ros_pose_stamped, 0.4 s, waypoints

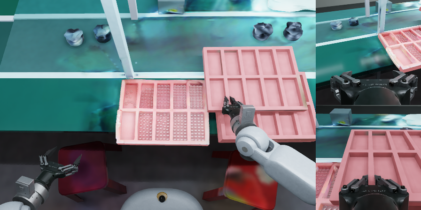R 538 -280 121, 79 1 -62, 1 -100 0, 16. L 298 353 152, 77 -19 -60, -26 -96 -3, 102. Camera 157 -12 1016, 36 3 -93, 2 -100 -3
right_pose: {position: {x: 0.5378, y: -0.2797, z: 0.1207}, orientation: {x: -0.899, y: -0.006, z: -0.437, w: 0.005}}
right_gripper: {position: 0.0157}
left_pose: {position: {x: 0.2980, y: 0.3527, z: 0.1520}, orientation: {x: 0.887, y: -0.124, z: 0.443, w: 0.046}}
left_gripper: {position: 0.1017}

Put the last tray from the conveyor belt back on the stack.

right_pose: {position: {x: 0.4822, y: -0.3089, z: 0.1212}, orientation: {x: -0.899, y: -0.008, z: -0.437, w: 0.004}}
right_gripper: {position: 0.0000}
left_gripper: {position: 0.1018}
